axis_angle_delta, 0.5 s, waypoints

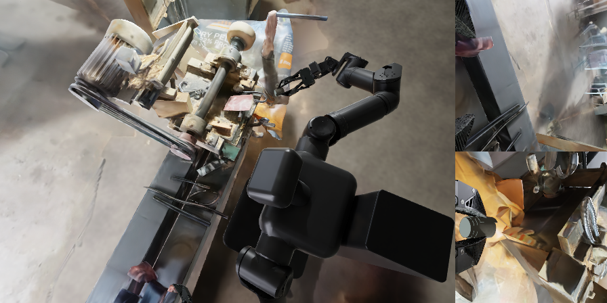R 174 -544 186, 66 50 -55, 70 -68 22, 26. L 268 443 316, 75 -29 -60, -38 -92 -3, 95. Camera 147 159 1214, 13 -28 -95, -91 -41 0

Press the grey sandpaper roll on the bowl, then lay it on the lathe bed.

right position: -7.4 24.8 -10.8; rotation: 0.83 0.13 0.54 21.7; gripper: 0.0
